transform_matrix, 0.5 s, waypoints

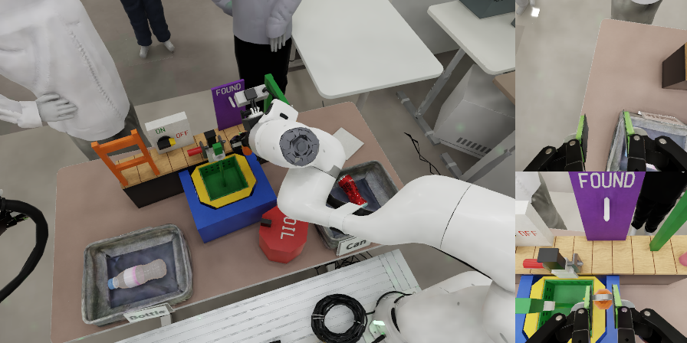R 557 -77 304, 69 11 -72, 15 -99 0, 26. L 456 501 335, 51 15 -85, 28 -96 0, 42. Camera 53 45 988, 48 -15 -86, -29 -96 0
right matrix: 0.709 0.155 0.688 0.557 0.109 -0.988 0.109 -0.077 0.696 -0.002 -0.718 0.304; gripper: 0.026
left matrix: 0.813 0.278 0.512 0.456 0.237 -0.961 0.146 0.501 0.532 0.003 -0.847 0.335; gripper: 0.042

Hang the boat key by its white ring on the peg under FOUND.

right matrix: 0.713 0.103 0.694 0.647 0.070 -0.995 0.077 -0.072 0.698 -0.006 -0.716 0.313; gripper: 0.000
